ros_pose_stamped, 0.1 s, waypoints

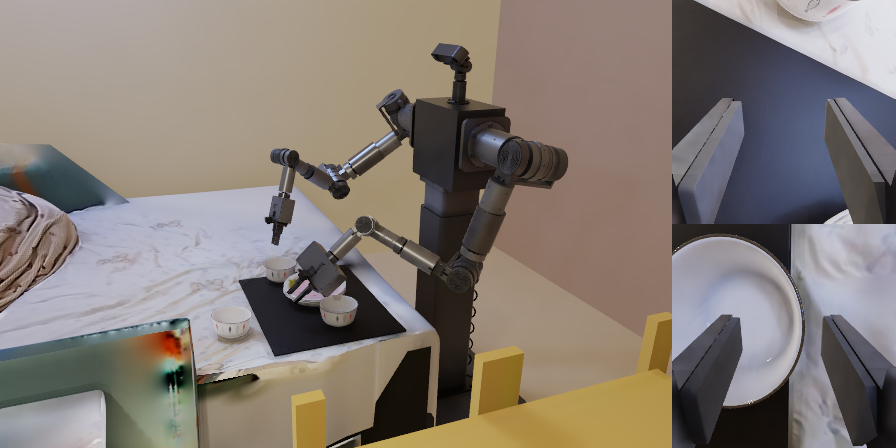R 565 -229 129, 29 21 -93, 1 -98 -22, 31. L 604 135 96, 70 -13 -71, 23 -89 39, 31. Camera 1038 1674 905, -32 -88 -34, -94 35 0
right_pose: {position: {x: 0.5653, y: -0.2286, z: 0.1295}, orientation: {x: -0.983, y: 0.013, z: -0.145, w: 0.110}}
right_gripper: {position: 0.0305}
left_pose: {position: {x: 0.6036, y: 0.1351, z: 0.0959}, orientation: {x: 0.906, y: 0.182, z: 0.355, w: 0.144}}
left_gripper: {position: 0.0305}

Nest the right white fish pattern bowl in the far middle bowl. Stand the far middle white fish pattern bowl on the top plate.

right_pose: {position: {x: 0.5658, y: -0.2291, z: 0.1299}, orientation: {x: -0.984, y: 0.013, z: -0.144, w: 0.108}}
right_gripper: {position: 0.0308}
left_pose: {position: {x: 0.6697, y: 0.1570, z: 0.0993}, orientation: {x: 0.915, y: 0.162, z: 0.355, w: 0.101}}
left_gripper: {position: 0.0307}
